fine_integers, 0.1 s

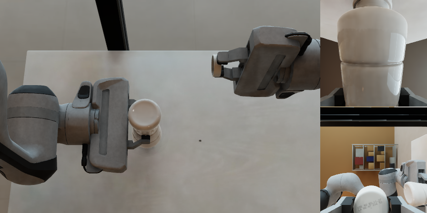R 458 -91 286, -1 100 -1, 0 -1 -100, 37. L 406 47 114, 1 -100 -1, 100 1 0, 53. Camera 143 14 915, 35 0 -94, 0 -100 0
45776,-9056,28618,-15765,-64,35,3702,40577,4711,11437,12072,12199,-12038,5335

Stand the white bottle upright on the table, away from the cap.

45764,-8983,28449,-15917,-312,25,46,40579,5302,11825,12078,12212,-12033,1236
